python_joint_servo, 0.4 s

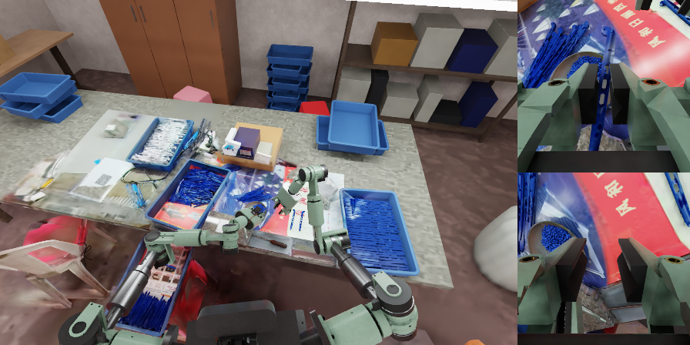R joints 155 -92 -74 -78 10 127 69, 562 -178 99, 17 24 -95, -78 -55 -28, 26. L joints 16 93 -18 -87 -29 79 -48, 552 -82 97, 60 -37 -71, -71 -66 -25, 9. Camera -127 -47 1181, 65 -4 -76, -9 -100 -3
right.servo_j([2.700, -1.611, -1.295, -1.356, 0.174, 2.220, 1.212])
right.gripper.move(0.026)
left.servo_j([0.281, 1.627, -0.312, -1.522, -0.512, 1.380, -0.839])
left.gripper.move(0.009)

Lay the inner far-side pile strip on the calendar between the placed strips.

right.servo_j([2.698, -1.623, -1.295, -1.371, 0.162, 2.210, 1.232])
right.gripper.move(0.027)
left.servo_j([0.256, 1.739, -0.274, -1.422, -0.481, 1.392, -0.864])
left.gripper.move(0.000)
